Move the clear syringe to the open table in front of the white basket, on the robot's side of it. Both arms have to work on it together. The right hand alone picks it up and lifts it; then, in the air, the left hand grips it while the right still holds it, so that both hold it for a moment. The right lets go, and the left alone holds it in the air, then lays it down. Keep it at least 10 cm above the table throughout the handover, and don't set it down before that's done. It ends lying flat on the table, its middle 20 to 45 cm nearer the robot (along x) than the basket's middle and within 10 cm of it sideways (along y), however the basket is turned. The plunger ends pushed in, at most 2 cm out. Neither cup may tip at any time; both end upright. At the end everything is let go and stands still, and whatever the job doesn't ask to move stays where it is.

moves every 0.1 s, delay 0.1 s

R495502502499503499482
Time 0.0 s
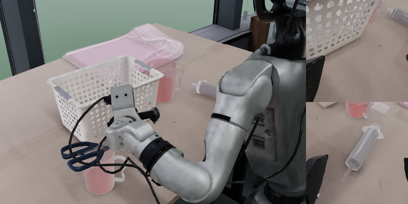C531 R581614500412546513514501599084e636600450 L494622438510530595597476498084e521610367

R490504503499505497482
R478508505497510494490
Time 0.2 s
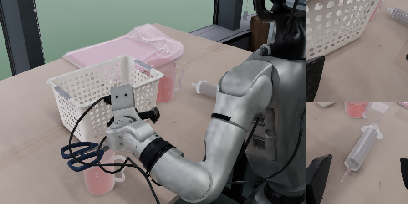C531 R580615500413547515518501598068e636600451 L494622438510530595597476498084e521610367

R468510507496514493500
R464513507494517491500
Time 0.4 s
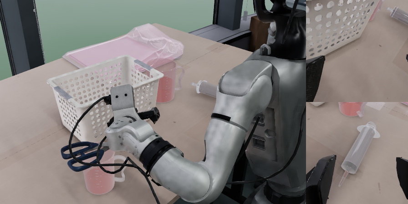C531 R574615502416550522526501597066e635601454 L494622438510530595597476498084e521610367

R468516505493517490500
R478516501493513491500
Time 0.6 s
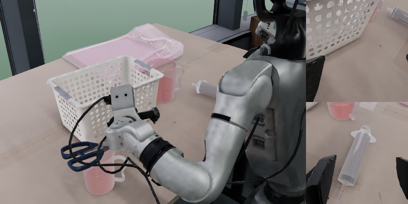C531 R567616504421554530536501593066e631604459 L494622438510530595597476498084e521610367

R483516500494510492500
R486514500495509493500
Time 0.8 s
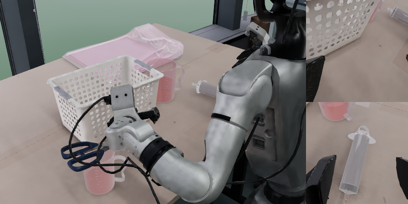C531 R564618505426558534543502590066e626606464 L494622438510530595597476498084e521610367

R486512500496507494500
R489511499496505494500e487502514
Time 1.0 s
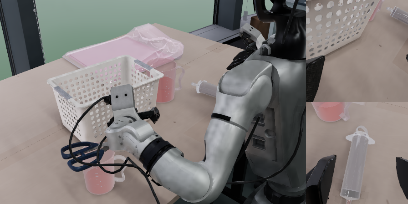C531 R561619505429561536548503588066e622609467 L494622438510530595597476498084e521610367

R491509499497504495500e493497512
R492507498497503497500
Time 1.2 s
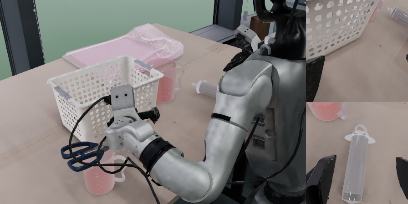C531 R560621506433564538550502586066e620609469 L494622438510530595597476498084e521610367

R490503499498503499500
R491504500498503498500
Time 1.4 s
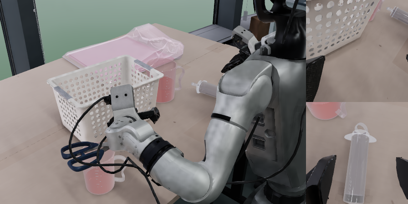C531 R559621506434564539553502585066e618609470 L494622438510530595597476498084e521610367

R492504500498502497500e498493509
R493505499498502497500e503489509
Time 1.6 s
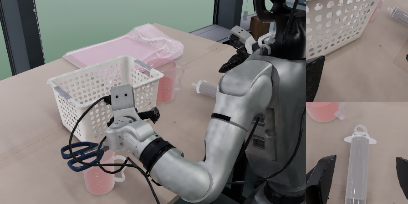C531 R558622506437566540554502584066e618609472 L494622438510530595597476498084e521610367

R493502499
R494501498
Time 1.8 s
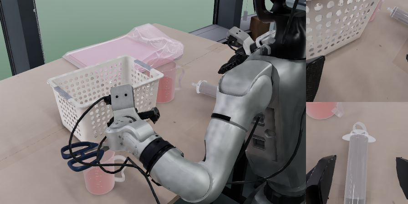C531 R557623506438568540555502583066e618607473 L494622438510530595597476498084e521610367

R497499500
R498498500
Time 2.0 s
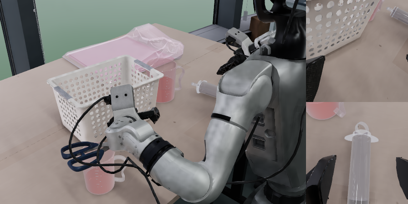C531 R556623506438568540556502583066e618607473 L494622438510530595597476498084e521610367

R498498500
R498498500
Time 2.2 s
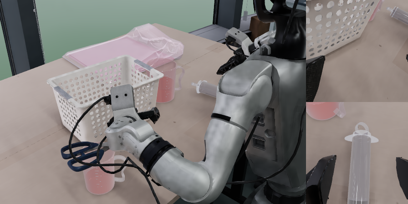C531 R556623506438568540556502583066e618607473 L494622438510530595597476498084e521610367

R498499500
hold
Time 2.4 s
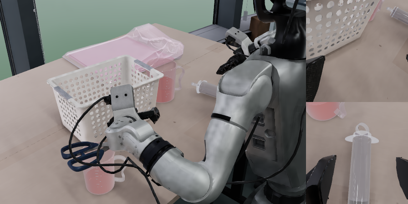C531 R556623506438567539555502583066e618607473 L494622438510530595597476498084e521610367

hold
hold
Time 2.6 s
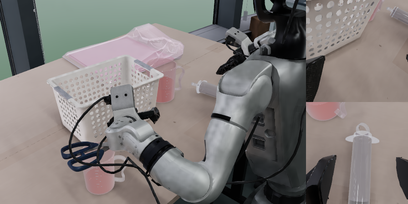C531 R556623506437567539555502583066e618607473 L494622438510530595597476498084e521610367

hold
R497512502498500496500
R494524504495500492500
R492534506493501489500
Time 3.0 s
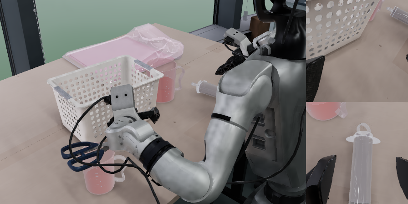C531 R554625507439570538555502584066e616607475 L494622438510530595597476498084e521610367

R493537505492501488500e487496512
R495535504493501489500e489495511
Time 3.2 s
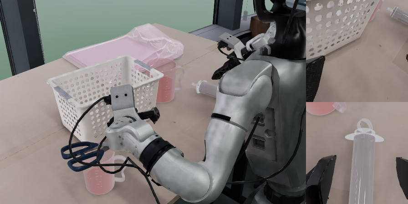C531 R552631508444575535555503583066e613607477 L494622438510530595597476498084e521610367

R496529504494501491500
R497519502496500495500
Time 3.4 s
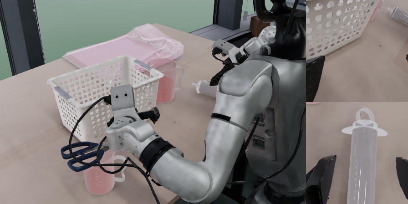C531 R552637509450580533557501582066e611606478 L494622438510530595597476498084e521610367

R497515501497500496500
R497512502
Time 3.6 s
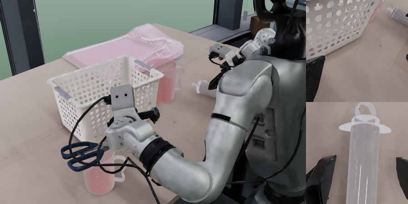C531 R552639509452582531556502583066e610606479 L494622438510530595597476498084e521610367

R496510503
R496509503499500499500
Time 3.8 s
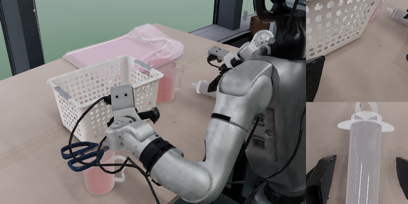C531 R551642509453583531557502582066e609607479 L494622438510530595597476498084e521610367

R496507502
R496507502499500499500
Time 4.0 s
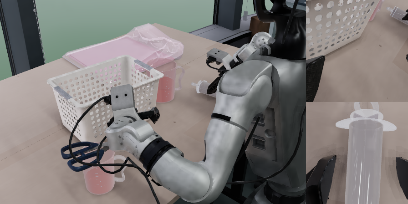C531 R551643510454583530557502582066e608607479 L494622438510530595597476498084e521610367

R496507502
R496505502
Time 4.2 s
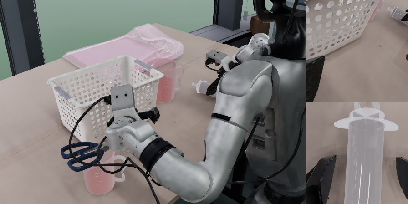C531 R550645510455584530557502582066e608607479 L494622438510530595597476498084e521610367

R497502501
R497499500
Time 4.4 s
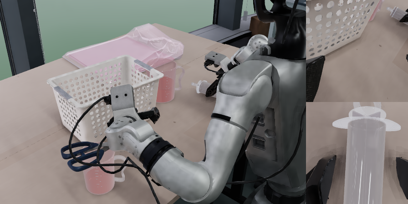C531 R550646510455584530557502582066e607607479 L494622438510530595597476498084e521610367

R497498500
R498498500
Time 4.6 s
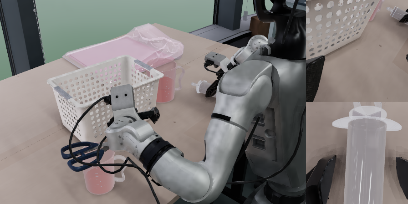C531 R550646510455584530557502582066e607607479 L494622438510530595597476498084e521610367

R498498500
R498498500
R498498501
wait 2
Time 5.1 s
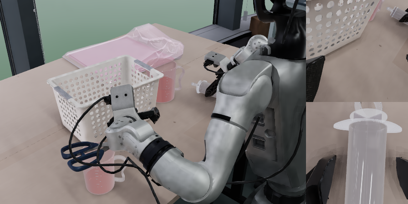C531 R549645510454584530557502582066e607607479 L494622438510530595597476498084e521610367

hold
hold
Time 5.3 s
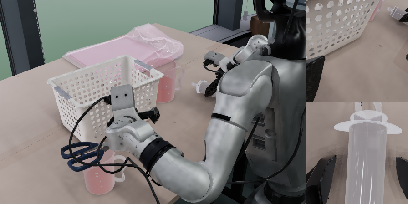C531 R550645510454584530557502582066e607607479 L494622438510530595597476498084e521610367

R501500500500500499460 L500500500500500500488
R501500500500500499460 L500500500500500500488
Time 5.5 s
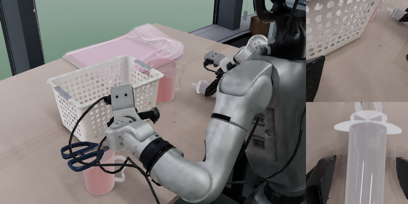C531 R549645510454584530557502582052e607607479 L494622438510530595597476498079e521610367

R501500500500500499460 L500500500500500500494
R500501500499500500463
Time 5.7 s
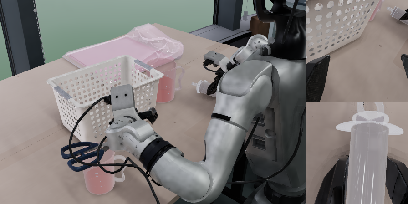C531 R549645510454584530556502583038e607607480 L494622438510530595597476498073e521610367

R500501500499500500463
R501501500500500500463
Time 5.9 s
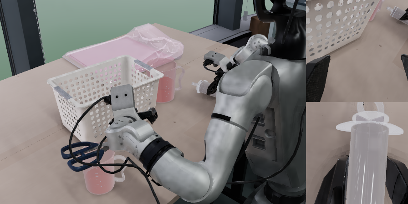C531 R549645511454584530557502582038e607607480 L494622438510530595597476498073e521610367

R501495499499499501490
R501490498498499502490
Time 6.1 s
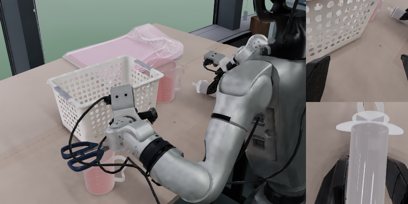C531 R550645511454584530557502582038e607607480 L494622438510530595597476498073e521610367

R501475498495497506490
R500463497493496510490
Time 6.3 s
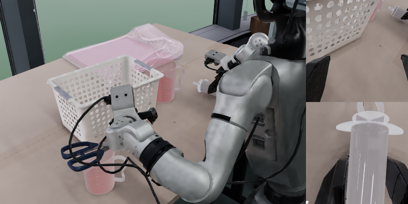C531 R550642510453584527556505583038e608605480 L494622438510530595597476498073e521610367

R500471498495497509490
R497469496494496510490 L500496500
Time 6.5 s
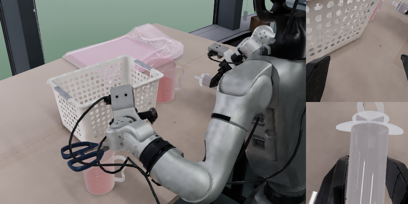C531 R551636510448582523554510584038e610603481 L494622438510530595597476498073e521610367

R497464496493495511490 L500491500
R499464497493495510490e511477506 L500489500
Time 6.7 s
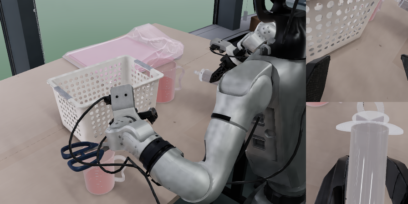C531 R551631510443580519551516585038e611601482 L494621437510531595597476498073e520610367

R493463494491495513490e509479505 L500477501502500499500
R488461492490494516490 L501466501503500498500
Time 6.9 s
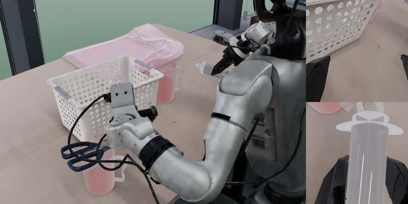C531 R551625510439578515548521585038e612597483 L494619437510530595597475498073e519609367

R478463487487493520490 L505461502505500495500
R475465487487493520490 L508463503506500492500
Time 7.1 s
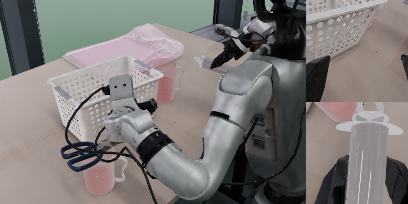C531 R548619508430572506541533585038e612595484 L494612438510528596596474498073e518608367

R472469485486493520490 L513472505508500489500
R471471485486492520490 L516479506510500487500
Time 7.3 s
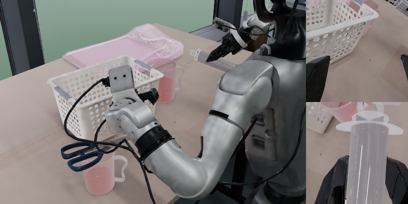C531 R543614505423563498533544584038e610595485 L496607439511523597595468497073e518608368

R471472485486492520490 L518484506511500485500
R471472486487492519490 L519485507512500485500
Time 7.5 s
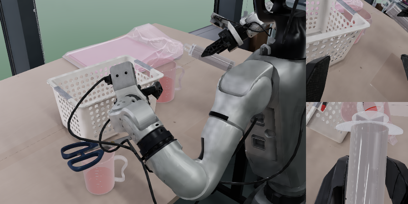C531 R538610502416553488523554581038e608596486 L499604440512515598591460495073e519611369

R471473486487493518490 L519486507512501485500
R471473486487493519490 L520486507512501485500
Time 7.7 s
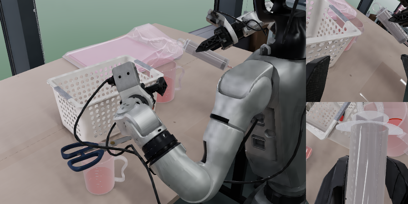C531 R533606500412543481513562577038e604598486 L502602441512506599587452492073e521613371

R473471483486492520490 L520487507511501485500
R474470481487492520490 L521487507511501485500
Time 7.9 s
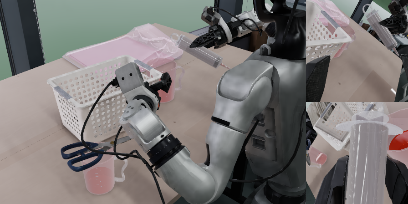C531 R528602497409531474503569572038e601599486 L505600443512498599583445489073e524616373

R477468477488492519490 L520488507511501485500
R480467473488492519490 L520488507511502485500
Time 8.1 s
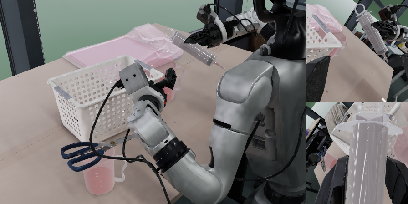C531 R523598494407519468492574567038e598601486 L507598444510490599578439486073e527619374

R487474480491494514490e482513494 L516492505508502490500
R488473479491495514490e480514492 L517492505508502490500
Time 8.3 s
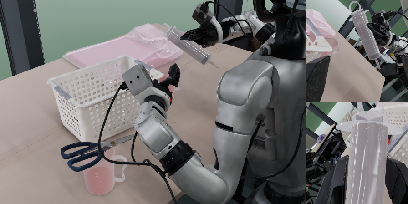C531 R520594489407508463483578561038e594604485 L510596445509484598573434482073e530621376

R488470476491494515490 L518491506509502489500
R491474479493495513490 L517491506508502490500
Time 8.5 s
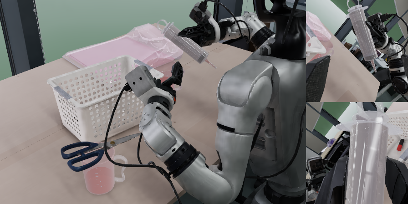C531 R518591485408499460475579556038e591606483 L512595445507478597569430479073e533622377

R490472478493494514490 L517490507508503491500
R488469475491494516490e474512486 L518490508509503489500
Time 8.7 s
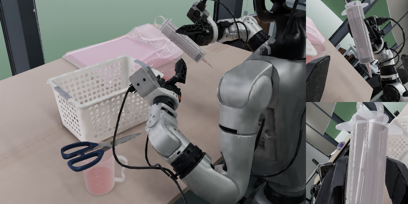C531 R516587482409492459469580552038e588608481 L513594446506474596565428477073e536624379

R489474477492494514490e474511486 L516491506508503491500
R491475479493494513490 L516489512506502492500
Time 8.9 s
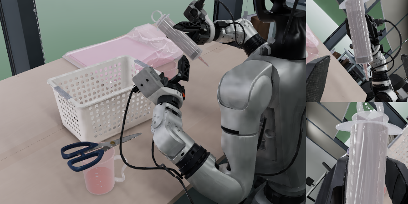C531 R513582477413479456459580544038e584610479 L515593447504469595561425473073e539624381

R490477479494495512490 L517486519506502493500
R491478478494495512490 L517483527506503494500
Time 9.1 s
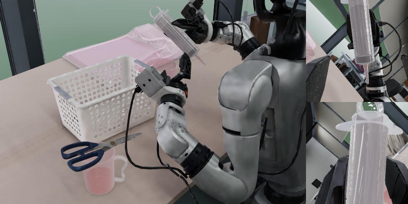C531 R512579475415472455453579540038e581612476 L516591450501466594558424472073e541625384

R494484484496496508490 L514484529504504497500
R496489488498496505490e485501491 L511488526501503499500
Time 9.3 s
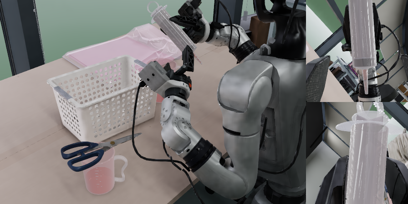C531 R510577473417467455449577537038e578613474 L518588455501463593557424469073e541626389

R497492490499497503490e486500492 L510492522500503499500
R499496494 L509494519
